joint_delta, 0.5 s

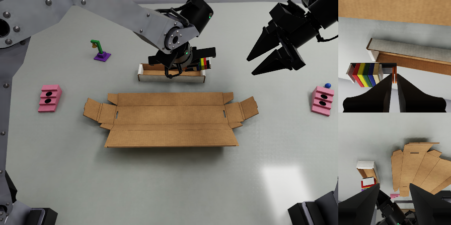R joints -5 107 75 -60 -38 -94, 333 -207 128, 1 62 -79, -100 2 0, 50. L joints -45 122 81 -11 -19 -39, 407 -46 74, 64 -19 -75, 7 98 -20, 7. Camera -88 8 471, 62 -1 -78, -2 -100 0

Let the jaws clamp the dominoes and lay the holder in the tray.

R500500500500500500499 L506524526473450539493
